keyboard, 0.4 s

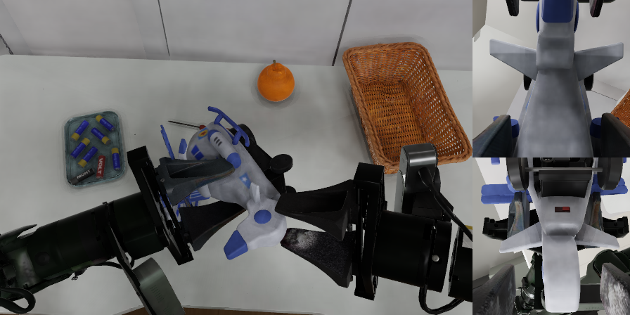R 53 373 135, -89 31 33, 19 92 -35, 46. L -10 406 184, 93 -6 35, 20 91 -35, 53. Camera 761, 0 88 48, 100 0 0

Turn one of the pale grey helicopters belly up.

R> a5 f3 w2 x1 L> x41
